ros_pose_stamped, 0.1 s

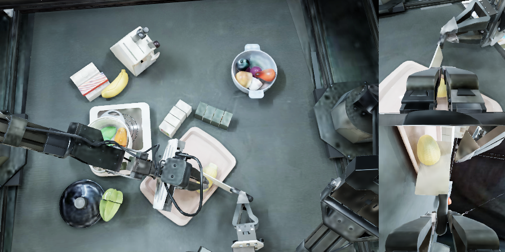R -172 -150 68, 98 0 -20, 20 16 97, 15. L -136 -66 76, -25 -84 -49, -96 29 -1, 0. Camera -213 -29 798, 29 -2 -96, -8 -100 -1
right_pose: {position: {x: -0.1718, y: -0.1505, z: 0.0680}, orientation: {x: 0.502, y: 0.589, z: 0.411, w: 0.481}}
right_gripper: {position: 0.0147}
left_pose: {position: {x: -0.1358, y: -0.0665, z: 0.0758}, orientation: {x: 0.510, y: -0.695, z: 0.306, w: 0.403}}
left_gripper: {position: 0.0000}

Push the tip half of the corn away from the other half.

right_pose: {position: {x: -0.1767, y: -0.1538, z: 0.0668}, orientation: {x: 0.501, y: 0.594, z: 0.409, w: 0.479}}
right_gripper: {position: 0.0000}
left_pose: {position: {x: -0.1520, y: -0.0610, z: 0.0750}, orientation: {x: 0.515, y: -0.700, z: 0.296, w: 0.397}}
